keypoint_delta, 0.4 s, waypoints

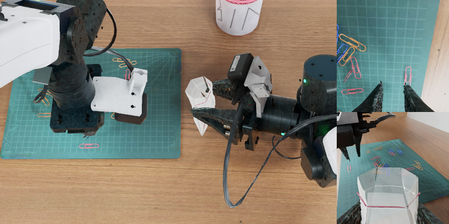R 36 646 389, -92 19 35, 36 2 93, 48. L -143 667 365, 4 100 3, 2 3 -100, 22. Camera 715, -3 87 50, 100 3 0

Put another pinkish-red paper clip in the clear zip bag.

R500500500502500505498500495 L497543496482495468485505477
